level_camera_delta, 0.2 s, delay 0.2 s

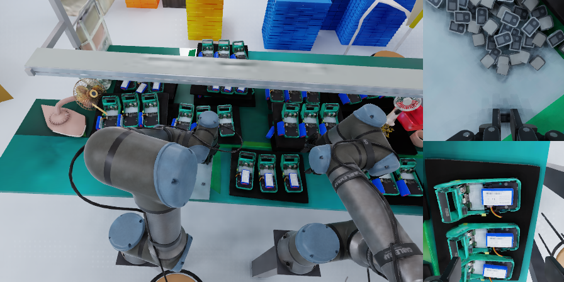R 383 794 432, -26 97 1, -3 0 -100, 87. L 9 987 537, 0 100 -1, 70 1 71, 14. Camera 1005, 2 83 55, 100 -3 0

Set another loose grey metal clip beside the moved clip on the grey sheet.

R500500500500500500501 L472480457500500500486
